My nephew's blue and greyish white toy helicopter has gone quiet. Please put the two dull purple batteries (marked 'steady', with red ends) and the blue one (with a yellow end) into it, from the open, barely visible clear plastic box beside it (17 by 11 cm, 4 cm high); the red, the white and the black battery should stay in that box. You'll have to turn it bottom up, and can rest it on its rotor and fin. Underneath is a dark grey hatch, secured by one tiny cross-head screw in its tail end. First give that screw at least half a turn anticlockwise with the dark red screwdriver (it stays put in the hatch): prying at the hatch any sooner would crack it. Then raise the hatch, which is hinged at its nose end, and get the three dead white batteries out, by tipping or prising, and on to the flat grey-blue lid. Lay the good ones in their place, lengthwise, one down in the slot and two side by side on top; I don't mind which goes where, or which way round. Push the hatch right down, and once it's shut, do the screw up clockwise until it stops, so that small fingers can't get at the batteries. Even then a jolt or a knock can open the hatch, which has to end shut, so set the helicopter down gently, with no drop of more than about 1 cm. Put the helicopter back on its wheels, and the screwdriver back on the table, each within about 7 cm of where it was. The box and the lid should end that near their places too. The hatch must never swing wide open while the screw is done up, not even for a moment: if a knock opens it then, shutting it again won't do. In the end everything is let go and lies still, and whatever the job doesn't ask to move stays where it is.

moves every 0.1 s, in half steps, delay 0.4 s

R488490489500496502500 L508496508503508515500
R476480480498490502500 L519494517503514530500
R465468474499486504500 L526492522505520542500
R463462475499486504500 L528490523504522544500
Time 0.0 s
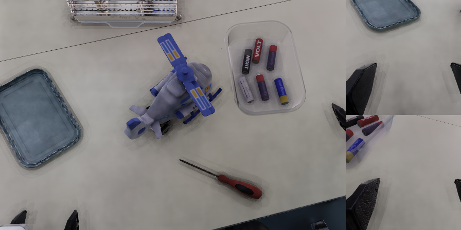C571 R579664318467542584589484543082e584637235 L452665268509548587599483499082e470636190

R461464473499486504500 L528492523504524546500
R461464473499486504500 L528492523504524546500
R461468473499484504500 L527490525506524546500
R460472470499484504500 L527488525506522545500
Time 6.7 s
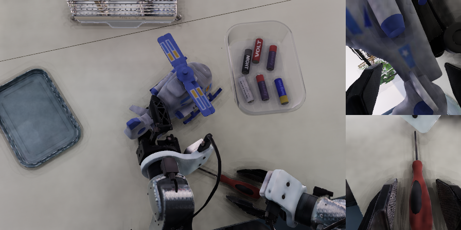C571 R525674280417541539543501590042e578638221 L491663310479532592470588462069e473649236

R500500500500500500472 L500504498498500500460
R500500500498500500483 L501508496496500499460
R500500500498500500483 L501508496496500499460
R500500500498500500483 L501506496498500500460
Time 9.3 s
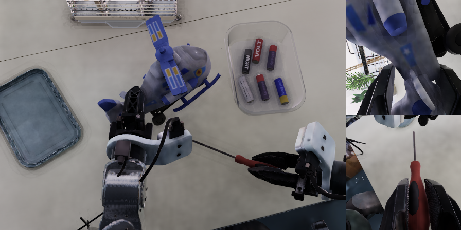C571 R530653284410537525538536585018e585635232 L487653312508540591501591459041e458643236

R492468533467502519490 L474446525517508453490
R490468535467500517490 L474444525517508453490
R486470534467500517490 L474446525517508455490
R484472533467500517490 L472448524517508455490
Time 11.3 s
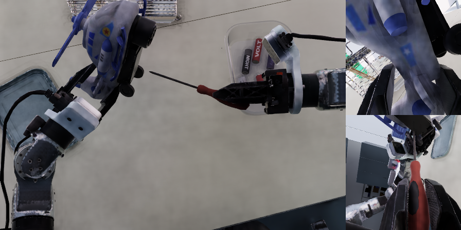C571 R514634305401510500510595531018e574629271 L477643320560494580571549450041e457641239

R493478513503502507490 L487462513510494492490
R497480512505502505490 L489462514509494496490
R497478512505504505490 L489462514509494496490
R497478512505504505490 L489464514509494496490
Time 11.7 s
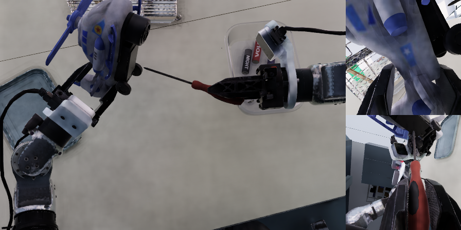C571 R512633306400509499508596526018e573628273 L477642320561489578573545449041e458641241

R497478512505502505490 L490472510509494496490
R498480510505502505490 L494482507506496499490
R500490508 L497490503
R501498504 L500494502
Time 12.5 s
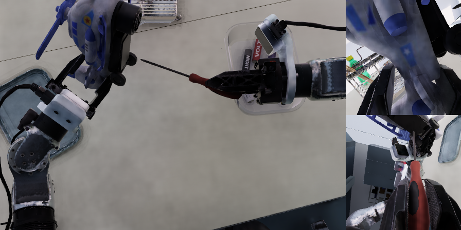C571 R512631307400506500506596527018e573627274 L475637322559484579576545453041e458640242

R493508494
R488516491502500502490
R488514491
R487512493503500503490
R487512493
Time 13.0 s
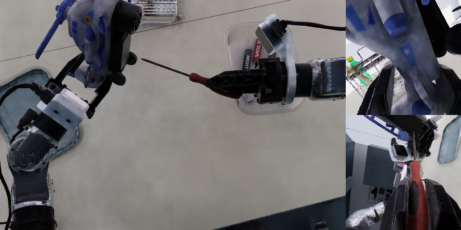C571 R512631308400506501506596527018e573627274 L475637322559484579576545453041e458640242

R486514491
R487510493502500500490
R485510493
R483506494
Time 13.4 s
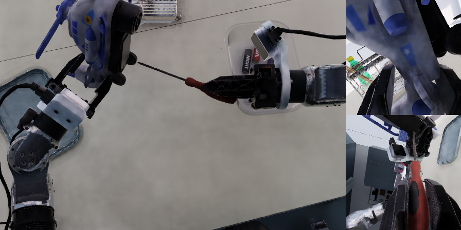C571 R510633307400504501505596527018e573630273 L475637322559484579576545453041e458640242

R485502494
R491500496
R495500495
R497500495
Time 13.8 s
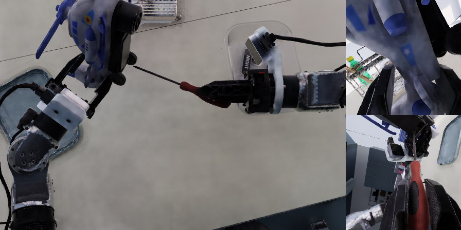C571 R508635306400504502504596528018e572631272 L475637322559484579576545453041e458640242

R497500495
R497500495
R497500495
R497500497
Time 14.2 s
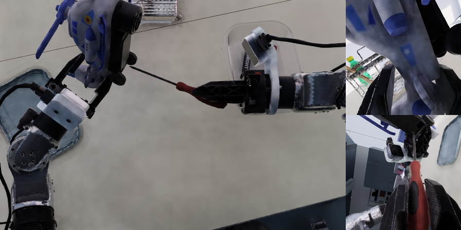C571 R507635306400504503504596528018e571632271 L475637322559484579576545453041e458640242

hold
hold
hold
hold
R498500500
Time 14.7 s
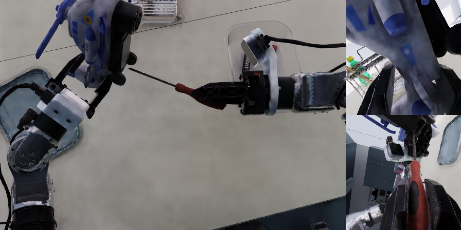C571 R507635305400504502504596528018e571632271 L475637322559484579576545453041e458640242

R496500501
R494500501
R492500500
R492500500
R492500500
R492500500
R491498502
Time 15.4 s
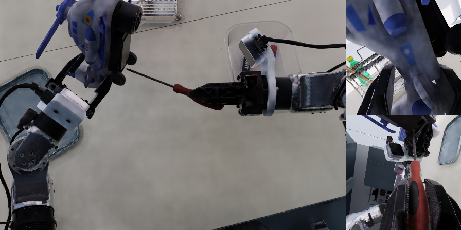C571 R506635305400504502504596528018e571632272 L475637322559484579576545453041e458640242

R496498501
hold
hold
hold
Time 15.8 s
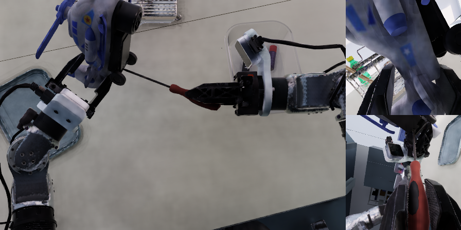C571 R504636305400504502504596528018e570633272 L475637322559484579576545453041e458640242

R493500503515502495490
R488500506531502489490
R486500507545504484490
R484500507547504482490 L504502499
R488498506549504483490 L507502497
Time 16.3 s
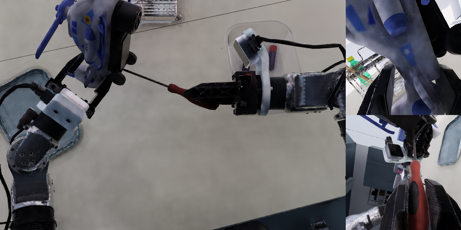C571 R504635306400504502505596529018e570633272 L475637322559484579576545453041e458640242

R493498503549504483490 L509502496
R496498501549504483490 L511502496
R495496503549504483490 L511500496
R495496503549504483490 L509500496
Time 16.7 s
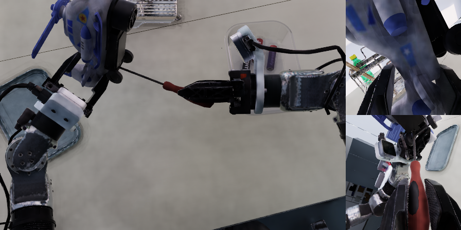C571 R502636306401513506514586550018e570633271 L474637322557484581577545455041e458640242

R495496503549504484490 L509500498
R495496503549504484490 L507500497
R495496503551504485490 L507500497
R495496503551504485490 L507500497
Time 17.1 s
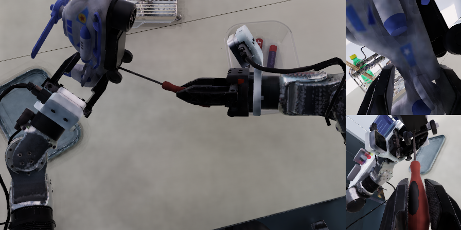C571 R502636307403521512524567570018e572632270 L474637322557484581577545455041e458640242

R495494503551504485490 L509498498
R495492503551502483490 L509498498
R495492503551502485490 L509498498
R496494501551502485490 L509498498
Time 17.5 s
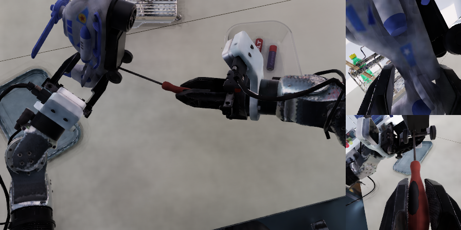C571 R502636307406527521531543585018e574632269 L474637322557485581577545454041e458640242

R496492501551504485490 L509498498
R496492501551504485490 L509498498
R496492501551502485490 L509498498
R496492501553502485490 L509498498
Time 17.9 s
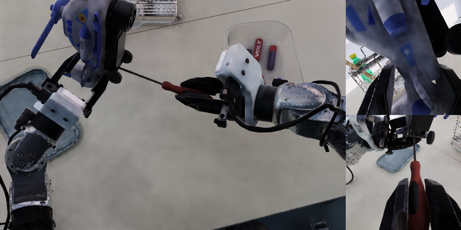C571 R502637307410530530535514592018e576632267 L474637322557485581577545454041e458640242

R496492499551502485490 L509498498
R494490499551502485490 L509498498
R494490499551502485490 L509498498
R494490499553502485490 L509498498
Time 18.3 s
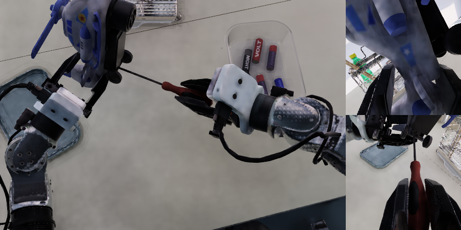C571 R502637308413530540537485592018e578631266 L474637322557485581577545454041e458640242

R494490499553500485490 L509496498
R494490499551500485490 L509496496
R495490497551500485490 L509496496
R495490497551500485490 L509496496
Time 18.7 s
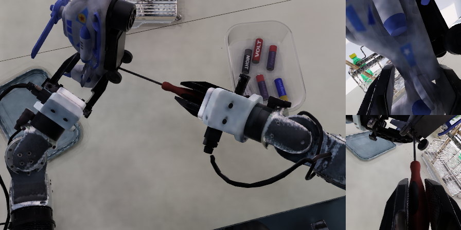C571 R502637308418527550536457583018e580630266 L473637322557485581577545454041e458640242

R495490497553500483490 L509496496
R495490497553500483490 L509496496
R493490494553502483490 L509496496
R493490494551500485490 L509496496
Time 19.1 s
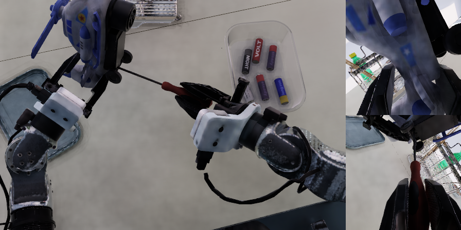C571 R502637308421521558531433567018e580629266 L473637322557485581577544454041e458640242

R495490495551500485490 L509496496
R493490494551500483490e492510498 L509496496
R493490494551500483490e490512500 L509496496
R495490497553500483490 L509496498
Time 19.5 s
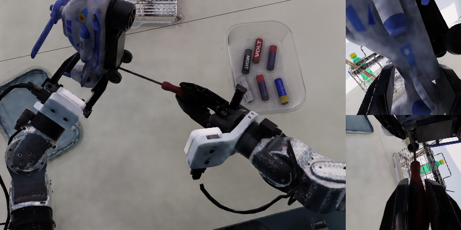C571 R503636308424512564524414545018e580628267 L473637322556485581577544454041e458640242

R493492494553500483490 L509496496
R493492494553500483490 L509496496
R494490492551500483490 L509496496
R494492492551500483490 L511496496
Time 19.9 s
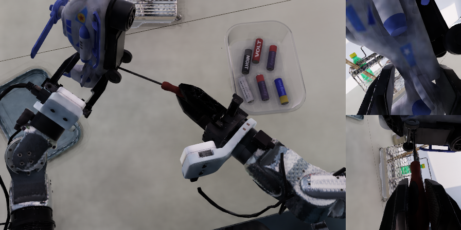C571 R503636309426503567514403519018e579629267 L473637322556485581577544454041e458640242

R494492492551500483490 L509496496
R494492492553500483490 L509496496
R494492492552500481490 L509496496
R492492492552500481490 L509496496
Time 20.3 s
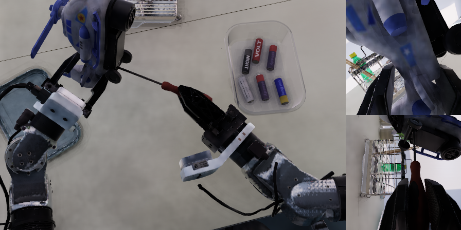C571 R503636309427492568504400492018e578630268 L473637322556485581577544454041e458640242

R494492492552500481490 L509496496
R494494492551500483490 L511496496
R494494492552500481490 L511496496
R492494492536500488490 L511496496
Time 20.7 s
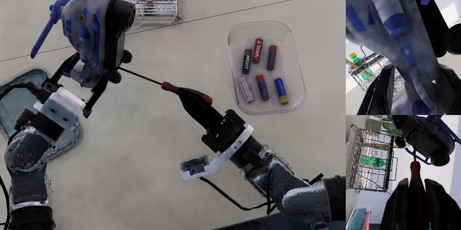C571 R503635309427481565493407465018e576631269 L473637322556485581577544454041e458640242

R492496492520498492490 L511496496
R492496492509496498490 L509496496
R492496492506496499490 L511496496
R491496494504496499490 L511498496
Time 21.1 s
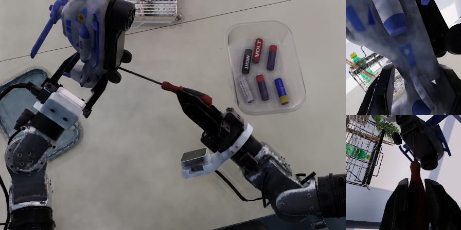C571 R503635309425472560483420442018e574632270 L473637322556485581577544455041e458640242

R491496494504496499490 L511496496
R492496492 L511496496
R491496494 L511498496
R492496492504496499490 L511498496
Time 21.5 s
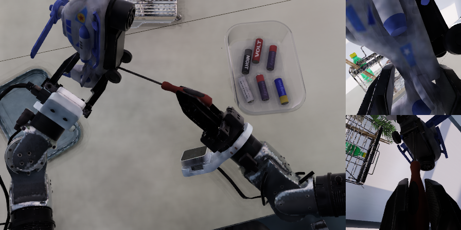C571 R503635309425471559481423439018e573632270 L473637322556485581577544455040e458640242

R492496492 L511496496
R492496492504496499490 L511496496
R492496492 L511496496
R492496492504496499490 L511496496
R492496492518496494490 L509496496
R492496492534498487490 L511496496
R492496492545498484490 L511496496
R492496492547500482490 L511498496
R492496492547500482490 L511498496
R492498492547500482490 L511496496
R492498492549500483490 L511498496
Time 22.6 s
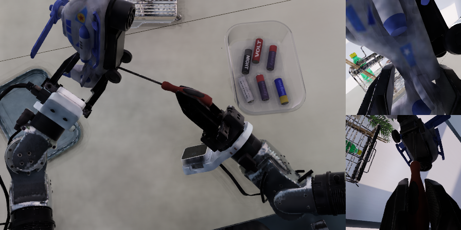C571 R503635309424468557478431431018e573632270 L473637322556485581577544455040e458640242

R492498492550500481490 L511498496
R505498489534498487490 L511496496
R514500485518498492490 L511498496
R520500484507498497490 L511496496
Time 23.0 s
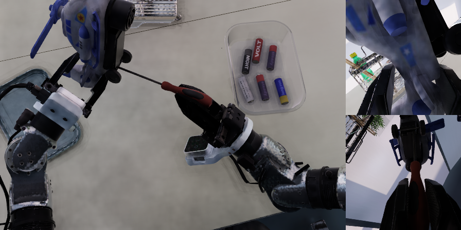C571 R502635308422462549471453417018e571633271 L473637322556485581577544455040e458640242

R514500485 L502496498
R511500486 L496496501
R511502488 L491500502
R515502487 L489500504
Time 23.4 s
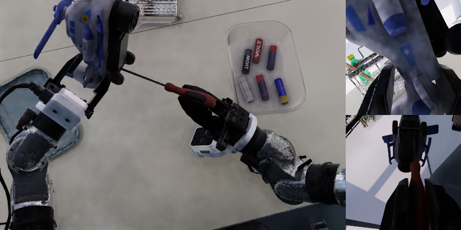C571 R504635307419460543468469410018e570633271 L475637322559485580576545453040e458640242

R517502488 L489500504
R516500485 L489502504
R513500487 L491502502
R507500487 L494502501
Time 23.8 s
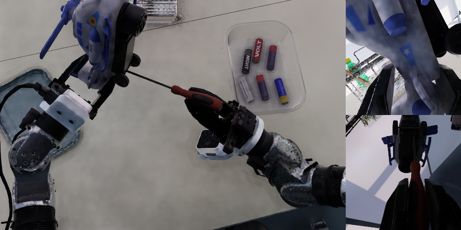C571 R506635307419460543467469411018e572632270 L477637321561485578574546451040e458641242

R502500490
R502500490
R502500492
R500500492
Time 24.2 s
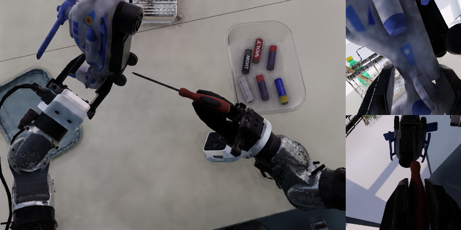C571 R509635306419460543467469411018e574632269 L475637322559485579575545453040e458640242

R500500492
R499500494
hold
hold
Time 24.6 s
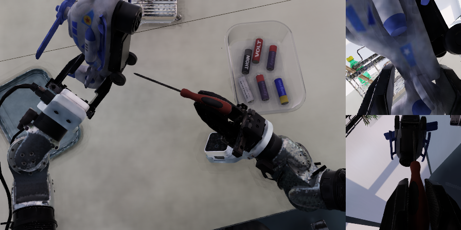C571 R509635305419460543467469411018e574632269 L475637322559484579576545453040e458640242

hold
hold
R502502498486498507490 L502502500498500491490
R507502497470498514490 L504504499497500485490
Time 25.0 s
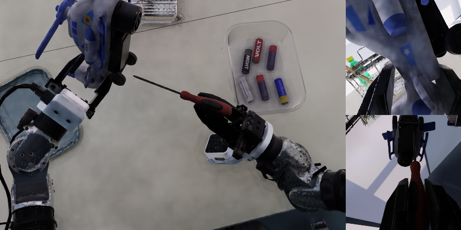C571 R509635305419459542468470410018e575632269 L475637322559484579576545453040e458641242

R508502500457498519490 L507504497497498479490
R506500499457498519490 L509508498495498478490
R504500499456496521490 L509506498495498478490
R505500497456496521490 L510502500497498479490
R506498499456498521490 L509504498497498477490
R505498497456498521490 L511504498497498477490
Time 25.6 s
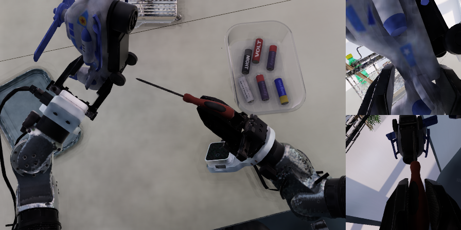C571 R510636304421461548472454416018e576632267 L475638321557481580580538453040e459642242

R505496497456496521490 L511504498497498479490
R503496497456496521490 L511504498497500479490
R503496497456496523490 L511504496497500479490
R501496494456496523490 L513506497495500478490
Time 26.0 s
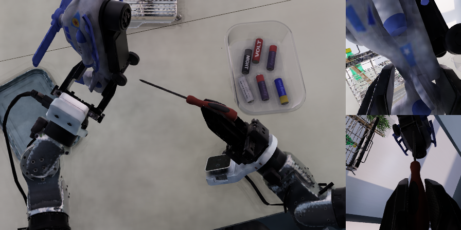C571 R512636303424466556479432430018e579631266 L476639321552476582585526454040e462644240

R503496495454496522490 L513506497495500478490
R501494496456496521490 L515504497497500479490
R501494496456496523490 L515504497497500479490
R499494496456496523490 L515506497497500479490
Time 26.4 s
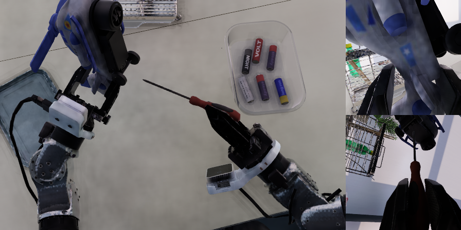C571 R513636303427472563488415449018e582629264 L477639321547471583588514455040e464645239

R499494496454496522490 L515506497497500479490
R497492495456496523490 L515506497497500479490
R497494495456494521490 L517506496497502479490
R497494495456494521490 L517506496496502481490
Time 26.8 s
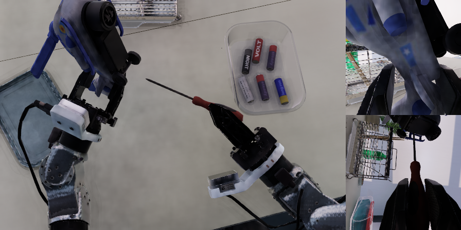C571 R514636303429481568499404472018e584627263 L478640321541468585590501457040e467647238

R495494495454494522490e512494484 L519506496496502481490
R494492492454496522490e510500482 L519504496496502481490
R493490494458496523490 L519504496497502479490
R491486496460494524490 L519504496497502479490
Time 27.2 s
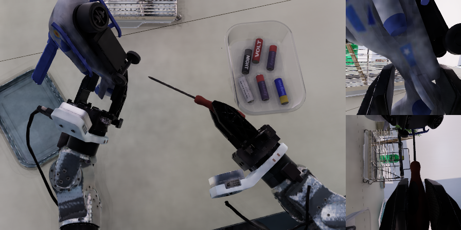C571 R515636303430491571510401497018e586625261 L478641320535465587590488459040e470648237

R493490496458494523490 L521506497497502479490
R491490496456494523490 L521506497497502479490
R491492496456494523490 L521504497498502481490
R491492496456496523490 L522504495498502481490
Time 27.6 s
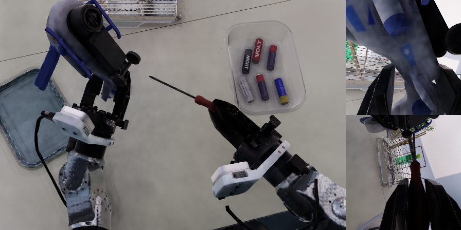C571 R514636303430501571522405523018e588624259 L479642320529463588589475461040e472649236

R491494496456496523490 L524504495498502481490
R491492496456496523490 L524504495497504479490
R491494496458494523490 L526504496499504479490
R490494498458494523490 L524504495499504479490
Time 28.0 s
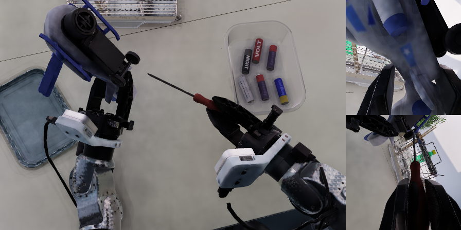C571 R514635303428511569532417546018e589623259 L479643320522462590586463464040e475650235

R490496500458496523490 L526504496498504481490
R491496502456496523490 L523504497498504483490
R491498502456496523490 L525500498500504490490
R493498503456498523490 L523498497501506496490
